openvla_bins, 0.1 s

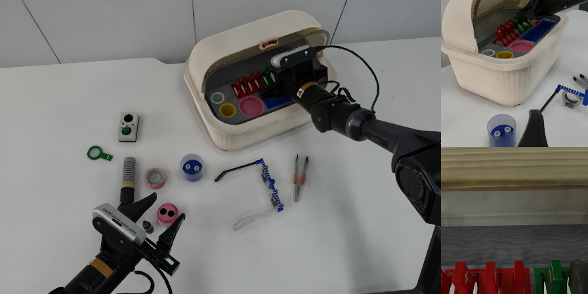R 136 -184 902, -36 -53 77, 91 -37 17, 6. L -98 112 673, 56 -59 58, 81 53 -25, 57. Camera 896, 0 -44 -90

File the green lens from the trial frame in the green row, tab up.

128 128 128 128 128 128 0 128 128 128 128 128 128 149
